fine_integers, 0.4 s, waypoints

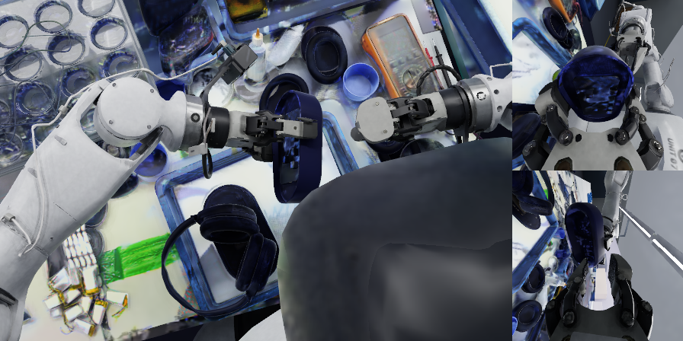R 332 -128 265, 3 100 0, 0 0 100, 36. L 352 -46 231, -25 -90 -37, -17 -33 93, 101. Camera 146 72 1029, 21 -6 -98, -26 -97 0
33180,-12771,26536,337,22073,22082,3646,35245,-4572,23084,19208,-3338,-1345,10114

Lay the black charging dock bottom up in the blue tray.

33416,-17030,29280,1285,21607,21511,4783,34729,-5041,19699,21838,-4977,-1079,5980
